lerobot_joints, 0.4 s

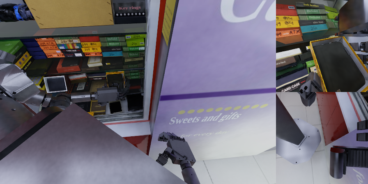R joints -104 101 -153 90 120 32 63, 287 46 167, -38 34 -86, -92 -8 38, 122, tips -60 -29 152, -101 -168 146, -76 -187 143, -6 -90 63. L joints -91 -15 -33 109 124 -32 108, 435 480 310, 71 70 -9, 70 -67 25, 92, tips -58 65 140, -88 181 129, -54 185 130, -11 105 33. Torso joints 235. Base. Head 34 49. Camera 49 36 879, 54 37 -75, 57 -82 0
{"right_j1.pos": -104.0, "right_j2.pos": 101.3, "right_j3.pos": -152.5, "right_j4.pos": 90.0, "right_j5.pos": 119.7, "right_j6.pos": 31.8, "right_j7.pos": 63.3, "right_grip.pos": 98, "right_thumb_x.pos": -59.9, "right_thumb_y.pos": -28.8, "right_thumb_z.pos": 151.7, "right_index_x.pos": -101.5, "right_index_y.pos": -167.7, "right_index_z.pos": 146.4, "right_middle_x.pos": -76.4, "right_middle_y.pos": -187.1, "right_middle_z.pos": 143.1, "right_ring_x.pos": -5.7, "right_ring_y.pos": -89.8, "right_ring_z.pos": 63.3, "left_j1.pos": -90.7, "left_j2.pos": -14.9, "left_j3.pos": -32.9, "left_j4.pos": 109.1, "left_j5.pos": 123.6, "left_j6.pos": -32.1, "left_j7.pos": 107.9, "left_grip.pos": 72, "left_thumb_x.pos": -57.5, "left_thumb_y.pos": 64.5, "left_thumb_z.pos": 140.0, "left_index_x.pos": -88.2, "left_index_y.pos": 181.4, "left_index_z.pos": 129.0, "left_middle_x.pos": -53.8, "left_middle_y.pos": 185.1, "left_middle_z.pos": 129.7, "left_ring_x.pos": -11.0, "left_ring_y.pos": 104.8, "left_ring_z.pos": 32.6, "t1.pos": 235.0, "forward.pos": 0.0, "left.pos": 0.0, "turn_left.pos": 0.0, "pan.pos": 34.3, "tilt.pos": 48.8}

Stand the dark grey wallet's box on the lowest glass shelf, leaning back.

{"right_j1.pos": -104.0, "right_j2.pos": 101.3, "right_j3.pos": -152.6, "right_j4.pos": 90.0, "right_j5.pos": 119.7, "right_j6.pos": 31.8, "right_j7.pos": 63.3, "right_grip.pos": 100, "right_thumb_x.pos": -59.6, "right_thumb_y.pos": -29.6, "right_thumb_z.pos": 151.5, "right_index_x.pos": -101.1, "right_index_y.pos": -167.2, "right_index_z.pos": 146.5, "right_middle_x.pos": -75.9, "right_middle_y.pos": -186.3, "right_middle_z.pos": 143.2, "right_ring_x.pos": -5.6, "right_ring_y.pos": -90.0, "right_ring_z.pos": 63.8, "left_j1.pos": -95.2, "left_j2.pos": -16.7, "left_j3.pos": -33.8, "left_j4.pos": 98.5, "left_j5.pos": 137.9, "left_j6.pos": -33.4, "left_j7.pos": 89.4, "left_grip.pos": 65, "left_thumb_x.pos": -57.9, "left_thumb_y.pos": 64.0, "left_thumb_z.pos": 140.4, "left_index_x.pos": -88.2, "left_index_y.pos": 181.3, "left_index_z.pos": 129.0, "left_middle_x.pos": -53.6, "left_middle_y.pos": 184.7, "left_middle_z.pos": 129.7, "left_ring_x.pos": -11.1, "left_ring_y.pos": 104.8, "left_ring_z.pos": 32.2, "t1.pos": 235.0, "forward.pos": 0.0, "left.pos": 0.0, "turn_left.pos": 0.0, "pan.pos": 34.2, "tilt.pos": 48.8}
